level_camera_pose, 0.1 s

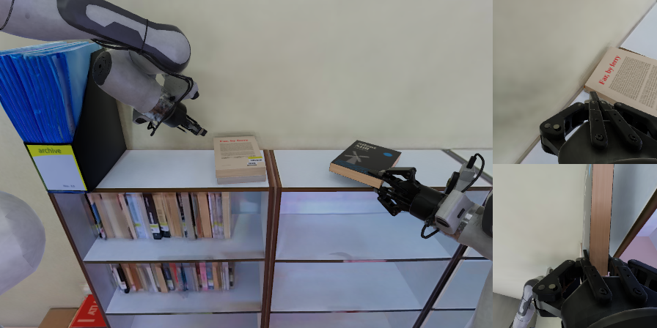R 334 377 586, -59 0 81, 0 100 0, 28. L -134 334 778, 49 66 56, 64 16 -75, 0. Camera 715, 0 50 87, 100 -1 0
R583594397441500581500600500028 L466583444549566556564516425000

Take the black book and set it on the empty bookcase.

R584601398442500581500600500000 L468583445550567556564515425000
